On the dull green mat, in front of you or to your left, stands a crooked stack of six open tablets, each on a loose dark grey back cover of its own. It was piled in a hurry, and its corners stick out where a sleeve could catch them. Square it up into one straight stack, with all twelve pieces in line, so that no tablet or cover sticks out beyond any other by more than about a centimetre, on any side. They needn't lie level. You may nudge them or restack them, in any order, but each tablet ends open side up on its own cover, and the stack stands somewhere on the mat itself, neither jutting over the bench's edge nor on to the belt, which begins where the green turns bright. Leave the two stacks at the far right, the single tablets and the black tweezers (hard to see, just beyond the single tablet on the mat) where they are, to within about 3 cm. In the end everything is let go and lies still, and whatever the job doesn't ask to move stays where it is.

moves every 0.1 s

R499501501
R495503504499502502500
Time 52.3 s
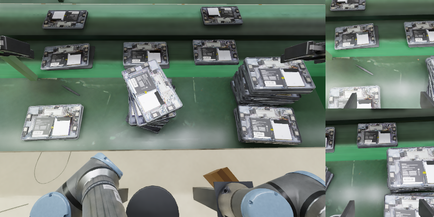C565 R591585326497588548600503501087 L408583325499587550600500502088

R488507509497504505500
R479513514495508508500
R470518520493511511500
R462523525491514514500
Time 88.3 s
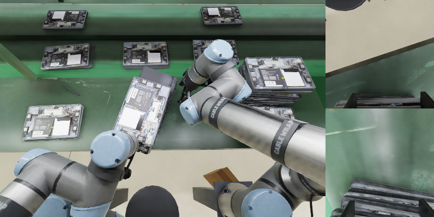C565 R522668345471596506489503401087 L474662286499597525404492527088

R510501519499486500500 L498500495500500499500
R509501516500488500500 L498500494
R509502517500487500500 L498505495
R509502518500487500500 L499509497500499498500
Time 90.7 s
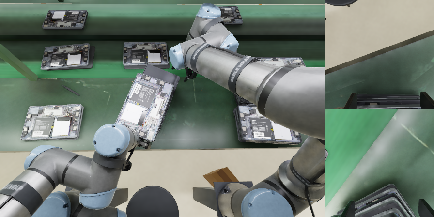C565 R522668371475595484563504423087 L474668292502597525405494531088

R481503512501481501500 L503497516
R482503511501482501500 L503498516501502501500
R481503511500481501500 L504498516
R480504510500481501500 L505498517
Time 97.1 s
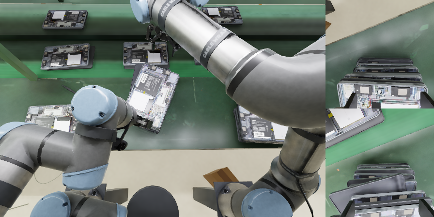C565 R502639377490596473594500467087 L477644304509596526406500533088

R489513505501495502500 L503514497
R486515506502494503500 L503516496500500503500
R484517507502493503500 L504517495
R487513506502494503500 L503513496
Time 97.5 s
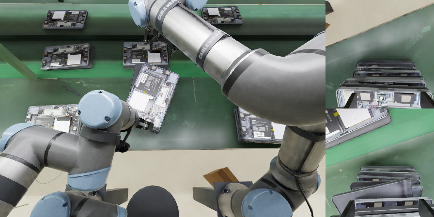C565 R499643379490596474596503471087 L478647303507596526406498533088

R487514505501494502500 L503514496
R487515505501494502500 L503515496500500502500
R486516505501494503500 L503517496500500503500
R484517506502493503500 L504518496500500503500
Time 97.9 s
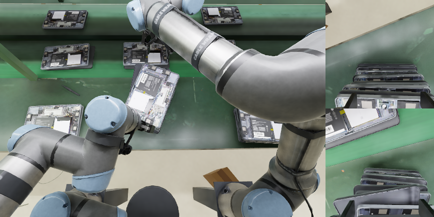C565 R496646380489596474597505476087 L478651302506596526406497533088

R486514506502494503500 L503516497
R487515504502494503500 L503517497
R488517503502494502500 L503519498500500502500
R488519502502494502500 L503521498
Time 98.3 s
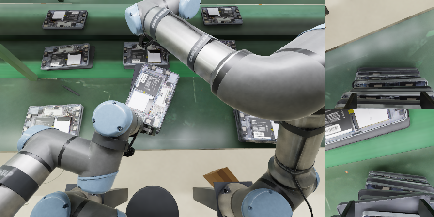C565 R494650381488596475598507480087 L479654301504596526406495533088

R490515501501495502500 L503517499
R490516501501495502500 L503518499
R491517500501495502500 L503519499499500501500
R490518500501495502500 L502521500
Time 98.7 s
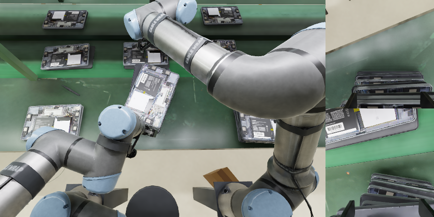C565 R491654381488596476598509485087 L480659301503596526406494533088

R490519498501495501500 L502522500
R490520497501495501500 L502523500499500502500
R491517497501496501500 L502519500
R493514494 L503515503
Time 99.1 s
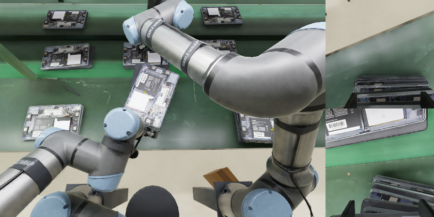C565 R489659381487596476599510489087 L480665301502597525406493533088

R494512492 L503512505
R498508490500501500500 L503508507
R502505490500503500500 L503505508
R506501490500506500500 L503502508
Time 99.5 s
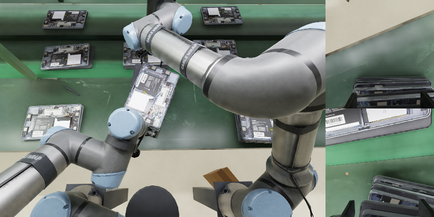C565 R488662379487596476599510489087 L481667302501597525406493533088

R509499490501508500500 L503500508
R512498490501510500500 L503499508
R515498490501511500500 L503499508
R517498490500512500500 L503498507
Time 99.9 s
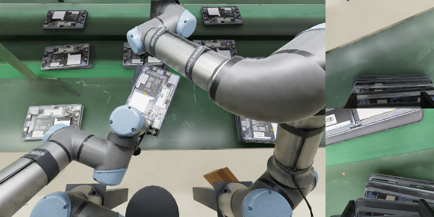C565 R491662376486596478598510481087 L482668304501597525406493533088

R517498490500512500500 L503498508
R516497490500511500500 L502498507
R515497491500511501500 L502498507
R513497492500509501500 L502498506
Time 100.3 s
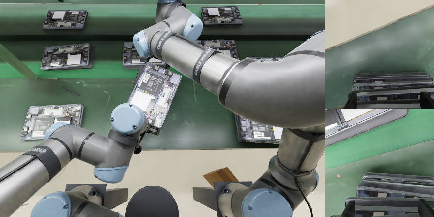C565 R495662374484596479596510472087 L482668305501597525406493533088

R511498492500507500500 L502498506
R509498493500505500500 L502498505
R507498494500504500500 L501498504
R507498501 L498498501501500499500
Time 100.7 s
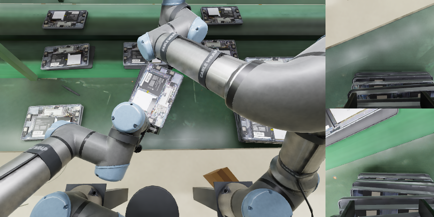C565 R498662373483596480594510467087 L482668306501597524406493533088

R506497507 L495498498502500499500
R507497514 L492499495503500499500
R506497514 L493499495
R505498512 L492503497
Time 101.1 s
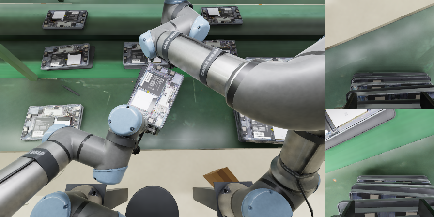C565 R499661375482596480594510466087 L481667305502597526406493533088

R503498508 L492506500502500499500
R503498505 L492509502
R503498503 L492511504
R503499501499499499500 L495510506
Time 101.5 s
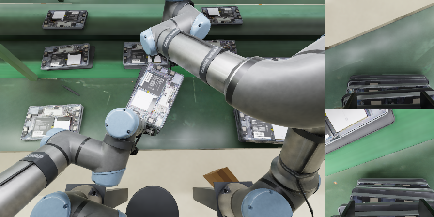C565 R500661377482596480594510466087 L479669305502596527406493533088

R503499500 L498508509
R503499499 L501505511
R503499498 L503503513
R503499498499500499500 L503501512
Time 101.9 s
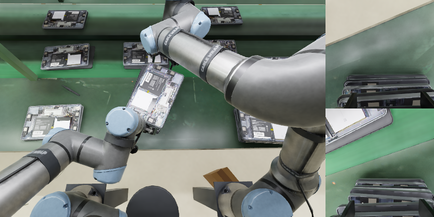C565 R501661377483596479594509467087 L479671307503596527406493533088

R503499498 L503500510
R502499498499500498500 L500497502
R502499498 L498496494501500499500
R502499498 L495494488501500498500
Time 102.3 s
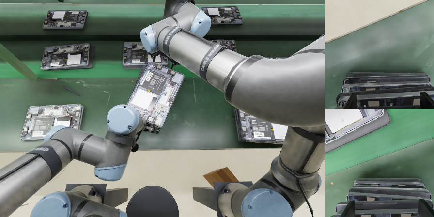C565 R502661377484596478594508467087 L479671308503596527406493533088

R501499498 L495495488
R501490498498499498500 L496485489500500497500
R501480499498499498500 L497475492
R502465499497499497500 L498458494499500497500
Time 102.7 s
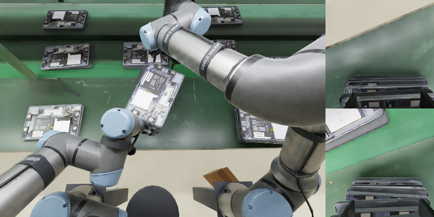C565 R502659377486596477594506467087 L478668305505596528406495533088

R502453499497500496500 L499445496499500496500
R503442499497500496500 L500429497499500496500
R503433499497500495500 L500419497499500496500
R502446499498500496500 L500434498499500497500
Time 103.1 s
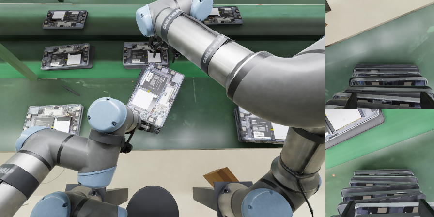C565 R503649377489596474594502467087 L478656304507596527406498533088

R501461499 L499452498
R499477498 L499471498
R499487498 L499485499
R498493498 L500492500
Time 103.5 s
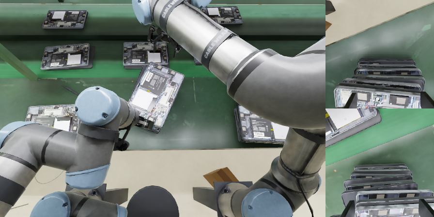C565 R504640377491596473594499467087 L478645304509596526406500533088

R498496499 L500495500
R498497499 L500497501
R499498499
hold
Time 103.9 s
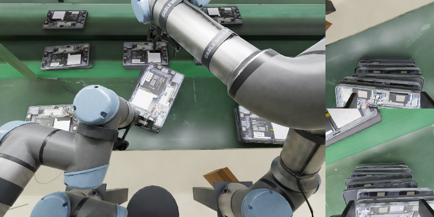C565 R503639377491596473594500467087 L478643304509596526406500533088

hold
hold
R500502500
R500502500
R500502500
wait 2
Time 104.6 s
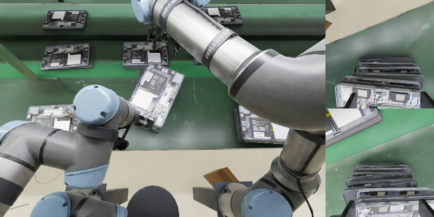C565 R503639377491596474594500467087 L478643304509596526406500533088

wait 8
R505500498500504500500 L502506500501501501500
R509500496500508500500 L504511500501502503500
R513500493501512500500 L505517499502503504500
R515498492501514500500 L506521499502504505500
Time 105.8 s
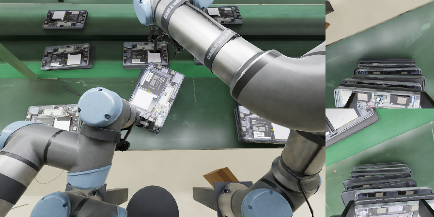C565 R505640376490596474593499462087 L478646304508596527406498534088

R512498493501512500500 L505517499502503504500
R513498492501512500500 L505518500501503504500
R513499492501513500500 L505519500501502503500
R514499491501514500500 L505521501501502503500
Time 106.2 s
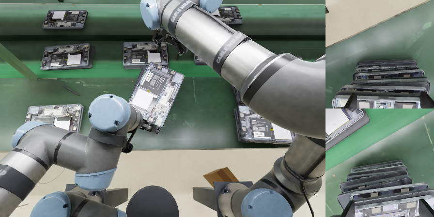C565 R508640374487596476588499453087 L480650304505596528407494536088

R515499490501515500500 L505523501501502504500
R512499492501512500500 L504519501501502503500
R513499490501514500500 L504515502
R514499489501516500500 L503511502
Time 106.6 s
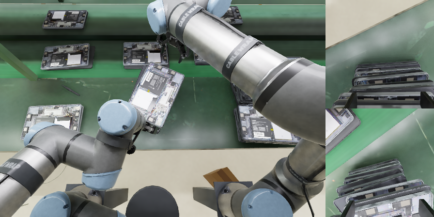C565 R511640372485596478582500443087 L481655304503596528408492538088

R516499487501518500500 L503509503
R514499489501515500500 L502507503
R514500487500516500500 L502505504
R513500486500517499500 L502503506
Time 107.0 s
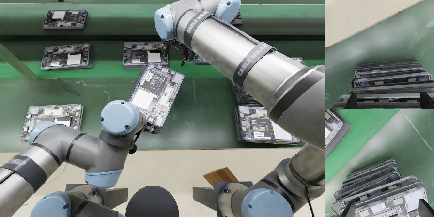C565 R514640369482596480574500432087 L481657305503596528408491538088

R514501483500518499500 L503502507
R512500486500516499500 L503500507
R512500484501516500500 L503499507
R511501483501516500500 L503499507
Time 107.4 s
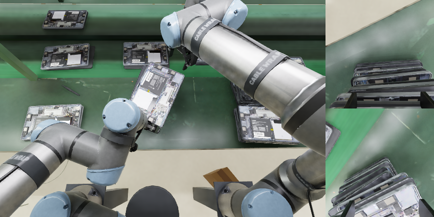C565 R517640365481597482565499424087 L482657306503596528408491538088

R512501482501517500500 L503499507
R510501483501516500500 L502499506
R510501482500517500500 L502499505
R510501481500517500500 L501499503
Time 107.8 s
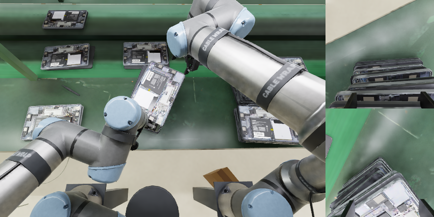C565 R520641361479597486552499415087 L482657307503596528408491538088

R510502480500518499500 L501499503
R509501482501516499500 L501499502
R508502481501517499500 L499499498
R508502481501517499500 L498498494
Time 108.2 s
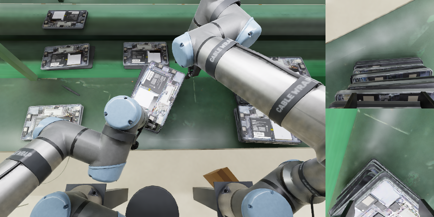C565 R522641356478597489540499408087 L482657308503596528408491538088

R508502479501519500500 L497498491
R506501483501515500500 L497499490
R504501485501514500500 L496494491500501499500
R503501487501512500500 L495489493500503499500
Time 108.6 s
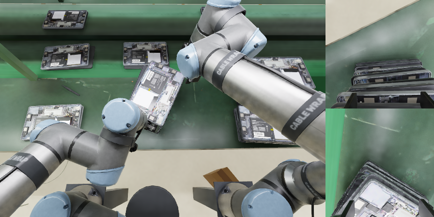C565 R524642352477597493527499404087 L482656306503596529408491538088

R502501487501511499500 L495484495499504498500
R501501488501510499500 L494480496499506498500
R501501488501510499500 L494477497499506498500
R501501488501510500500 L494476497499507498500
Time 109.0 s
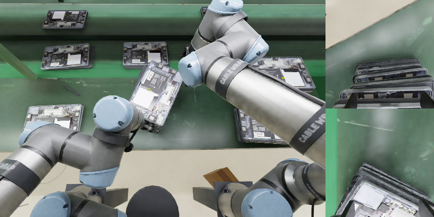C565 R524642349477597495519500402087 L480653305505596528409493542088

R500501490501508500500 L495481498499505498500
R500501490501508500500 L493482501499506498500
R500501489501509500500 L491484504499508498500
R500501488501510499500 L489483507499509498500
